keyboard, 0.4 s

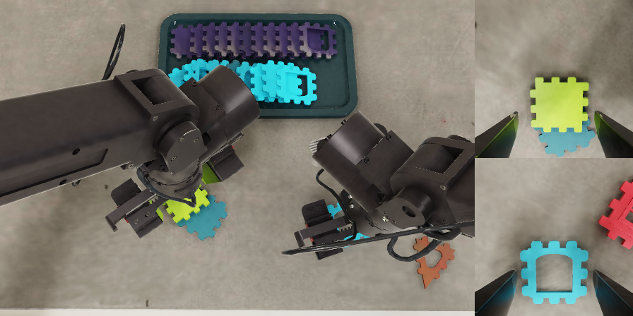R 142 688 195, -7 99 15, 95 1 33, 63. L -65 667 222, -2 100 7, 81 -2 59, 63. Camera 701, 0 93 37, 100 0 0

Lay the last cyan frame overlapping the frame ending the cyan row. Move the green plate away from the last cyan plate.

R> x2 L> f16
